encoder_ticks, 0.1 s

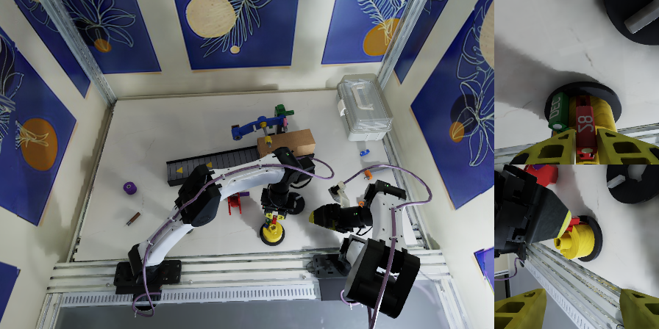R joints -26 54 28 -81 -51 -34, 110 -213 115, 16 77 -61, 8 -63 -77, 50. L joints -64 139 123 -84 12 -49, 153 -95 61, -26 7 -96, -24 -97 -1, 12. Camera -196 -23 941, 53 1 -85, -3 -100 -3
1755,2668,2367,1131,1472,1656,50,1316,3625,3443,1090,2180,1491,12

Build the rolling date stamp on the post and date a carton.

1755,2668,2367,1131,1472,1656,50,1313,3618,3426,1108,2175,1481,0
